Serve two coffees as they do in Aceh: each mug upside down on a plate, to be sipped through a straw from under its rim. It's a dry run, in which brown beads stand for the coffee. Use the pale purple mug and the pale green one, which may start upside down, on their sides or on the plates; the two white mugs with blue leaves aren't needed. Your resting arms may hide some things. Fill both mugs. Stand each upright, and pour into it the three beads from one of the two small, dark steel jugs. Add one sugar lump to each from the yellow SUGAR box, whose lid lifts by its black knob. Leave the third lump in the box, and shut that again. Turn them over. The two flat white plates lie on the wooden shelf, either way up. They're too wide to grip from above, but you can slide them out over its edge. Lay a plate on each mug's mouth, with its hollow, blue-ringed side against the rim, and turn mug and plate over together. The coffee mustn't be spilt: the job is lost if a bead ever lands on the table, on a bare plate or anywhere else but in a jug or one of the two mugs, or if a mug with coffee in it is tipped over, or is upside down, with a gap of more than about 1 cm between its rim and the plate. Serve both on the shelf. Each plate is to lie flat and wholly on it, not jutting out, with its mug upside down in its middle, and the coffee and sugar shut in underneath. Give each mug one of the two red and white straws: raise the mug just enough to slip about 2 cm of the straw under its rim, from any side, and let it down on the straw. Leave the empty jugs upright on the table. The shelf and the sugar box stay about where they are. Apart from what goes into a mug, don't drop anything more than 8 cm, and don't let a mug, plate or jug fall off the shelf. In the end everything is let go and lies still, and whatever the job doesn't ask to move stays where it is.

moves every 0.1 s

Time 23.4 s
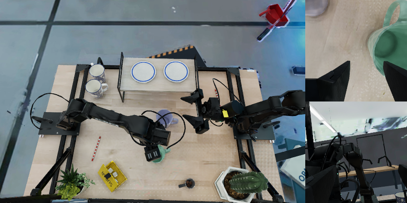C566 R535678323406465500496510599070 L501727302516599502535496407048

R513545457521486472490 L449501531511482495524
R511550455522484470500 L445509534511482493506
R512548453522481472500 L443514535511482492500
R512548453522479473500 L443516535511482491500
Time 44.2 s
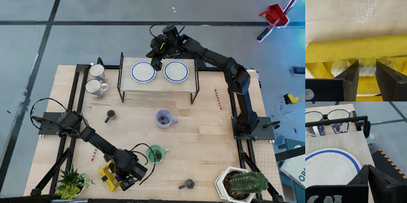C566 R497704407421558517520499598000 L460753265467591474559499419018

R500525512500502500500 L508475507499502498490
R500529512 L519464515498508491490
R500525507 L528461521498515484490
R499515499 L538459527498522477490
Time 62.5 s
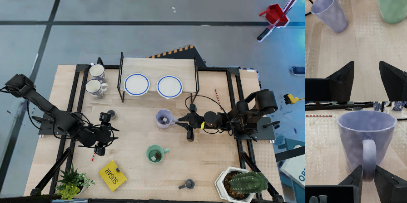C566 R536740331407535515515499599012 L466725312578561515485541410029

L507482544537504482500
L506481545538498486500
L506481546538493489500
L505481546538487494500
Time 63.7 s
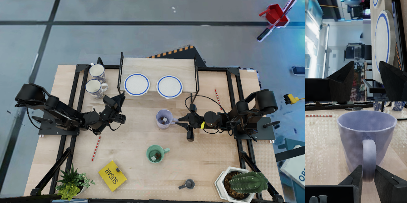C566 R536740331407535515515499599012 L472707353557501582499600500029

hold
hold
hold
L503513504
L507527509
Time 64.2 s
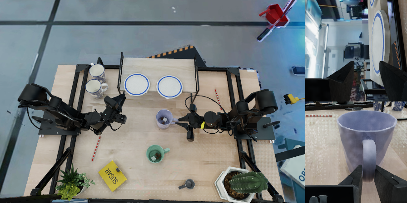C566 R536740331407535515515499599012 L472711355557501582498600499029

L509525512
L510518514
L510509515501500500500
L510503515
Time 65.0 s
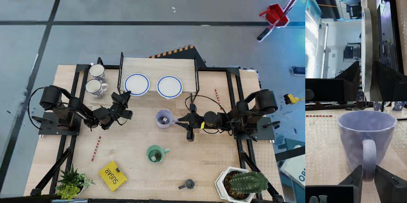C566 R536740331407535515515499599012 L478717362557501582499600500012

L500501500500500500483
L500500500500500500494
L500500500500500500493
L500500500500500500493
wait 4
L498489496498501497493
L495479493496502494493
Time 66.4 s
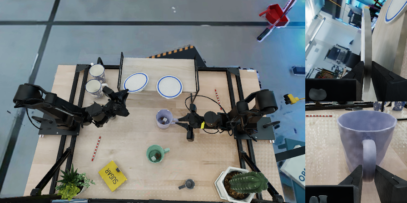C566 R536740331407535515515499599012 L477704359565501576536588468007

L501476493468511464493
L501477491467511465493
L501478488466512467493
L502479486465513468493
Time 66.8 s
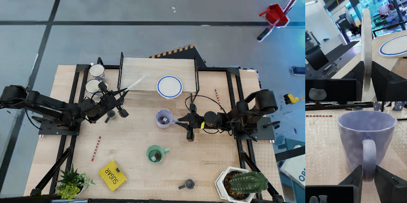C566 R536740331407535515515499599012 L477696355576501565560538430007

R496486501 L502480484464513469493
R493471501 L502482482463513471493
R483460502501499501490 L502484481461514473493
R475457503 L502485480460515474493
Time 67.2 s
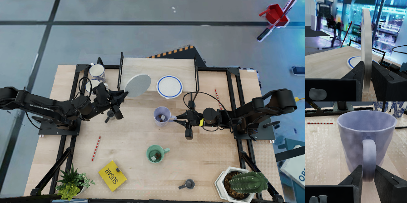C566 R531730331408535514515499599012 L478689348586500551549472418007

R470454504500494501490 L503487478459515477493
R470454504500489500490 L502488477458515479493
R470454503501485500490 L502490476457515481493
R470454502501485500490 L503492476456515483493
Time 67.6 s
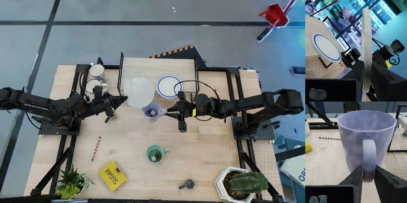C566 R520714333407535503503500600012 L479685341593500537524424439007

R472457502501486501490 L502492476456515485493
R473460502501487500490 L502493476456515487493
R483475501500491500490 L502495481466511491493
R491486501500495500490 L501497487476508495493
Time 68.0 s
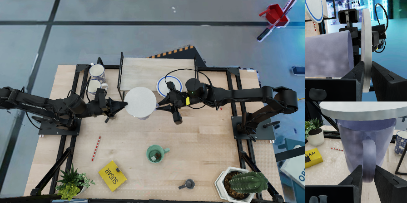C566 R509699334407535486485499599012 L480683331598499520501400493007

R497497500 L500498494489504498493
R498498500 L500500498496502499493
hold
hold
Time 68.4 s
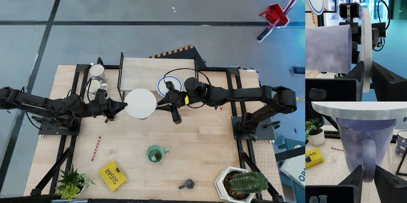C566 R509699334408535485484500599012 L480683330598499517499400500007

hold
hold
L499507500
L498514501
L499515501
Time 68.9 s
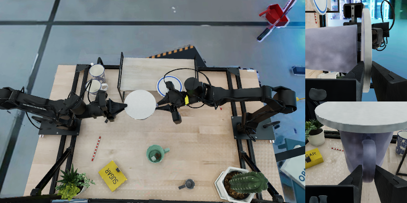C566 R509699334408535485484500599012 L480686330599500517499400500007

L499511500
L500507500
L500505500
hold
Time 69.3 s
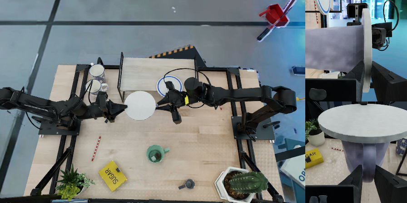C566 R509699334408535485484500599012 L479688330599499517499400500007

hold
hold
hold
R500500503510500502490 L500501500510499502493
R499499506519501503490 L500499500520499503493
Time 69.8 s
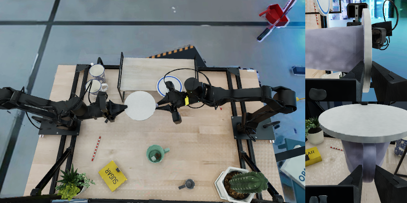C566 R509699334407535487483492598012 L479689330599499517500400492007

R499498509526501504490 L500500501526499505493
R499497509527501505490 L500500500527499505493
R499496510530501506490 L500499500531499505493
R498494511533502506490 L500499500534499505493
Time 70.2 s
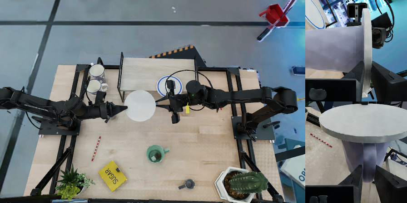C566 R508698338405531501485453587012 L479689330599499516507412453007

R498491511538502507490 L500500500538498506493
R499489511542502507490 L500499500541498507493
R500487510546502508490 L500499500545498508493
R499486509548502508490 L500499501548498508493
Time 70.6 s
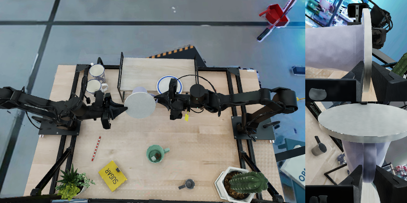C566 R508693343403516516493411544012 L479688330599499516513454412007

R500484506550502509490 L500499500551498509493
R500482503552502509490 L500499500552498509493
R501482499552502509490 L500499500551498508493
R502482497551502509490 L500500500551498508493
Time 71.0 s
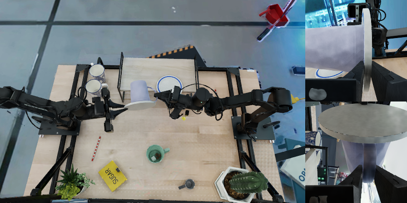C566 R507686343402491519504404474012 L480688329599499515515526404007

R502485495548502508490 L500500500549498508493
R502487492546502508490 L500499500547498508493
R502490490542502507490 L500500500543498508493
R502492490540502507490 L500499500540499507493
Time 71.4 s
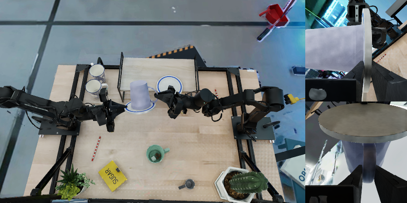C566 R508681340404472507513438422012 L480689329599501515509579440007

R502495490535501506490 L500499500535499506493
R502496490532501505490 L500499500531499505493
R502497491527501504490 L500499500527499504493
R501498492525501504490 L500499500525499504493
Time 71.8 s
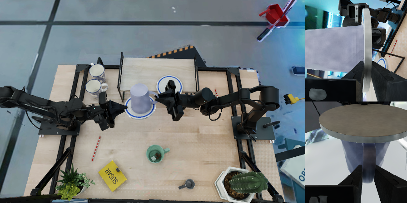C566 R508679337406466494516474405012 L480689329599501515503596474007

R501499494518501503490 L500500500519499503493
R501499496513501502490 L500500500513499502493
R500500498506500501490 L500499500506500501493
hold
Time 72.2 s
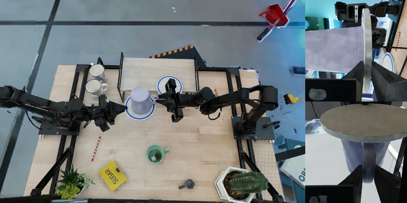C566 R509679335407465487516493402012 L480689329599502516499600494007

hold
hold
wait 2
R500500501500500500524
R501500500500500500524
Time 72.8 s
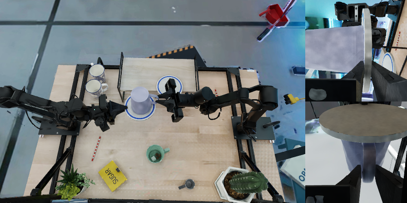C566 R509678335407465487516493402023 L480689329599502516499600494007

R510500501500500500520
R519502502
R523502504
R524501503
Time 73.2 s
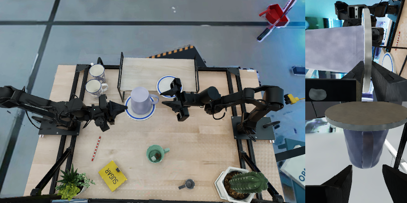C566 R515679336407465488516493401035 L480689329599502516499600494007

R515501502
R506501500
hold
hold
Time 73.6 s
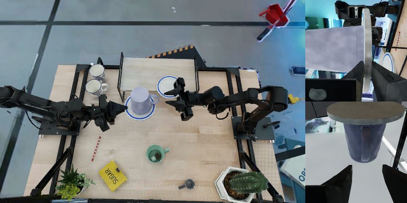C566 R519678336407465487516493402035 L480689329599502516499600494007

hold
hold
R502510493485494495500 L500512514500489500493
R504520486470488490500 L499523529500478501493
R506526483462486487500 L497530537501472501493
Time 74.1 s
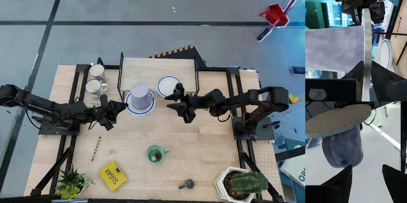C566 R520683333406469487524466409035 L479694336594502534500600494007

R506525483462487487500 L497529537502472501493
R506525483462488486500 L497530535502473502493
R506524483462489486500 L497529535501473502493
R506526483461490486500 L496529535501473502493
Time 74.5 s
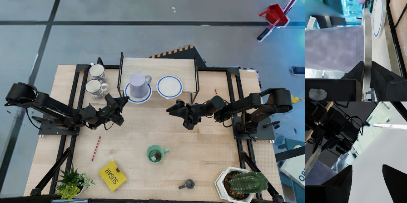C566 R523693325403480486524421444035 L478706351575502566500600498007

R506526482461490486500 L496528533501474501493
R506525482462491485500 L499524525501482500493
R506526483462492485500 L501520518501489500493
R506527482462494484500 L503515510500496501493
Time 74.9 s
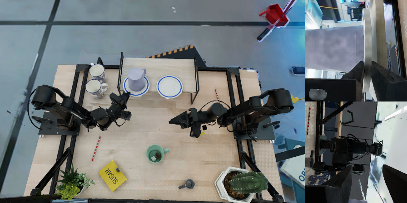C566 R525704318402492483509401496035 L477714360558501581500600499007

R507527481461494484500 L502512505
R507526482461495483500 L502508501
R506527482462496483500 L500506500
R506528481462497482500 L500503500
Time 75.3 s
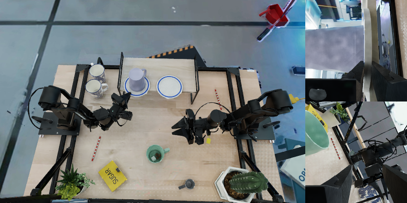C566 R528714310402504479486413547035 L478717361557501582499600499007

R507528481462499482500
R507527480462500481500 L500501500500500500525
R507528480462501481500 L500501500500500500525
R507528480463502480500 L500500500500500500520
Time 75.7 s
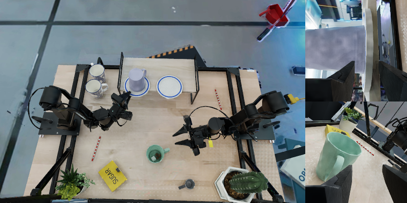C566 R531725302405517475470455584035 L478717361557501582500600499029

R507529480463503480500
R506524483470504483500
R505519487476504486500
R502510493488502493500
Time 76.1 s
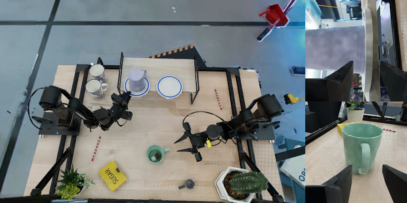C566 R534734296408528472470497595035 L478717361557501582500600499031

R500504498496501497500
hold
hold
hold
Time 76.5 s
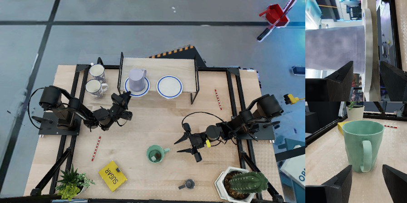C566 R534735296408529472470499595035 L478717361557501582499600499031

hold
R489507498500496500500 L495502493498500502500
R478515497500492500500 L489504486495500504500
R476514495500494501500 L491510489495500504500
R479509493 L496513496497500502500
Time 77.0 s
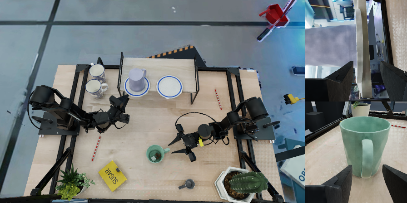C566 R526739294410528465464499593035 L475720357557508582495600494031

R486505495 L502508504
R492502497 L506505509
R498502500500500499464 L510502514
R500501500500499499464 L512500516
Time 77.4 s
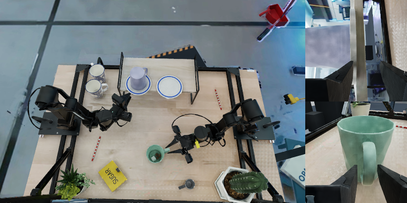C566 R524740293410528466464499593023 L477721360557508582496600493031

R500501500500500500477 L512500518
R500500500500500500489 L512499517501500500500
R500501500500500500489 L512499517
R500500500500500500488 L512499517
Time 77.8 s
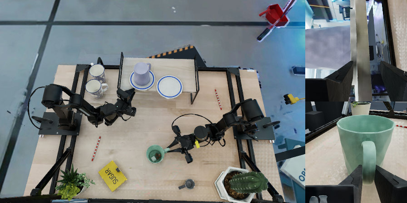C566 R524740293411528465464499593012 L482721368557508582495600494031

L509500513
L506501509
L503501504
hold
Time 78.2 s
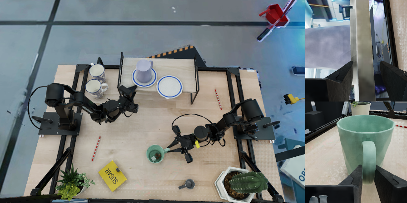C566 R524740293411528465464499593012 L484721371557508582495600493031

hold
hold
hold
hold
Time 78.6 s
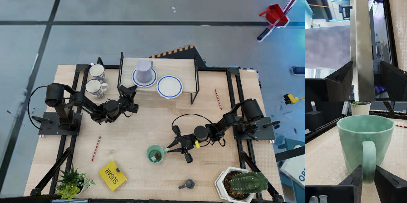C566 R524740293411528465464499593012 L485721371557508582495600493031

hold
hold
hold
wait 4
L492500485
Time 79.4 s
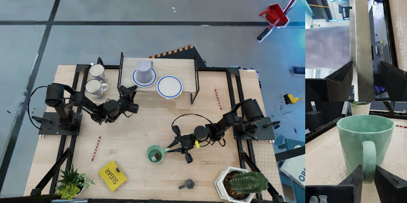C566 R524740293411528465464499593012 L484721370558508581495600494031

L484500470
L502493469500499499500
L524485476501498498500
L545478480502498497500
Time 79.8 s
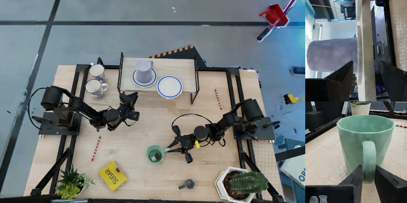C566 R524740293411528465464499593012 L489717359557506582497600495031

L555476482503498498500
L558475484503498498500
L555476485502498498500
L539483489
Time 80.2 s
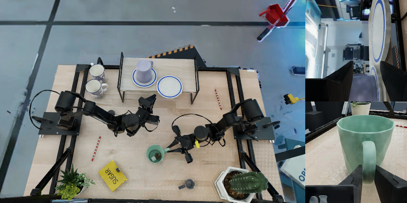C566 R524740293411528465464499593012 L511709353555501583499600499031

L523489494
L510496498
L503498499
hold
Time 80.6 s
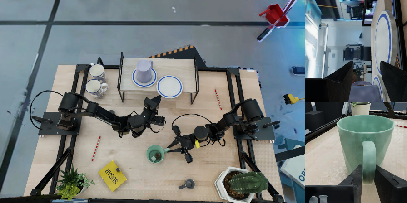C566 R524740293411528465464499593012 L515707352555501584499600499031

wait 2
L503514503
L505528506
L507527509
L508518512501500500500
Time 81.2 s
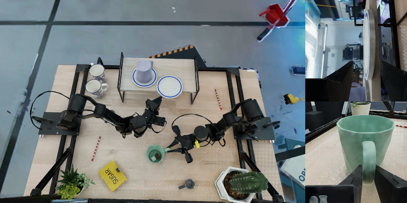C566 R524740293411528465464499593012 L517716354554501584499600499031

L510508514
L510501515
L507499510
L503500506
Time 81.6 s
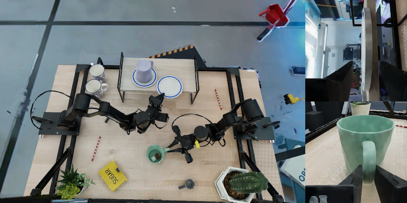C566 R524740293411528465464499593012 L520717359554501584499600500031

L501500501500500500468
L501500500500500500468
L501500500500500500481
L500500500500500500493
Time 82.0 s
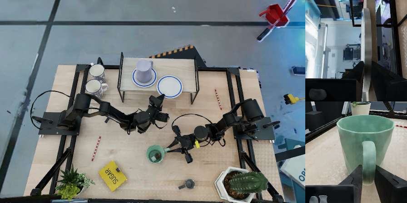C566 R524740293411528465464499593012 L520717359554501584499600500007

L500499500500500500493
L500500500500500500493
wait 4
L498489497498501497493
L496479493496502494493
L496474493488506482493
L497474495481508472493
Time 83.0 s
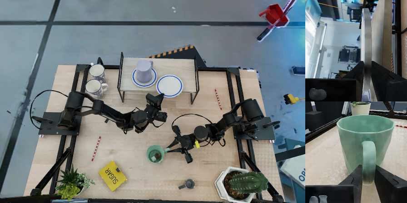C566 R524740293411528465464499593012 L519711357557501582508599493007

L499475496475511465493
L500476495472512464493
L499477493469513464493
L499477492467513465493
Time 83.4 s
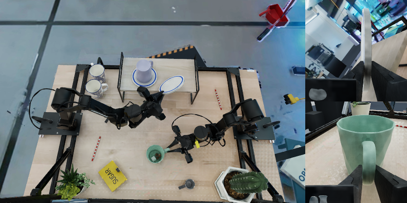C566 R524740293411528465464499593012 L519701355569500572549573453007

L498478489466513467493
L498478488465513468493
R502488505 L498480485464513469493
R504475509500501500490 L498482484463514471493
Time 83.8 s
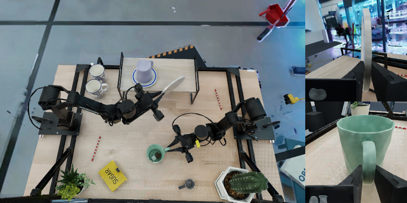C566 R524737294410528466464499593012 L518692350581500559558507419007

R510469520500503500490 L497483482461514473493
R516467529500505500490 L497485481460515475493
R519467535501505500490 L497487480459515477493
R519467535501505500490 L497488479458515478493
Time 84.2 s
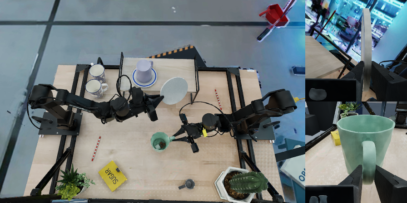C566 R530724306408528472470499595012 L517687342590500543535443425007

R519467536500505500490 L496488478457515481493
R519468537500506500490 L496490477456515483493
R519467537501505500490 L496492477456515485493
R519466536501505500490 L496494477456515487493
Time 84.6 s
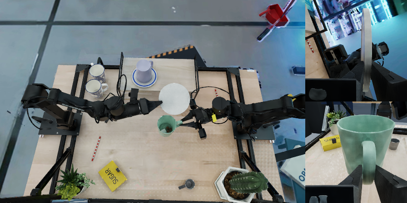C566 R537710321406528479478499598012 L516684333597500526508405471007

R519466534500505500490 L497495482466512491493
R518468532500505500490 L498496487476509495493
R513477523500503500490 L499497494489504498493
R508486514501502500490 L499499499496501499493
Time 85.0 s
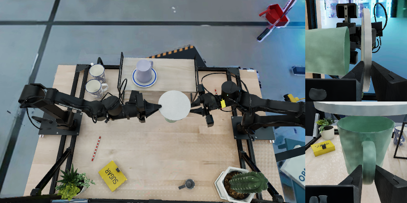C566 R543699332405528485484500599012 L515683329599500517500400500007

R503494505
R501497502
hold
hold
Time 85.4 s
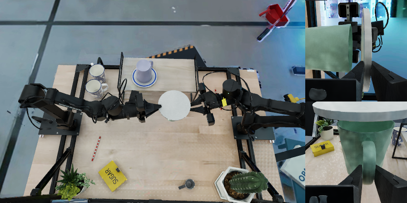C566 R544698333405528485484499599012 L515683329599500517500400500007

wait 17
L500507500
L500514501
L500515500
L500512500
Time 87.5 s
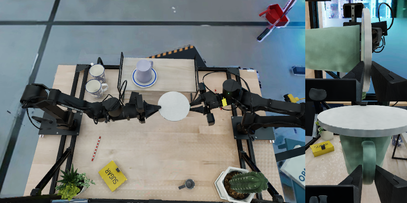C566 R544698333405528485484499599012 L515687329599499517499400500007

L500507501
L500504500
hold
hold
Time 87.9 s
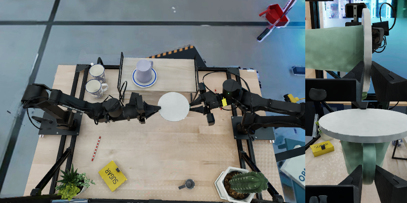C566 R544698333405528485484499599012 L515688329599499517499400500007

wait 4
R499500503509500502490 L500500500509499501493
R499499506519501503490 L500500500519499503493
R498499509526501504490 L500500500526499505493
R498498510528501505490 L500500501528499505493
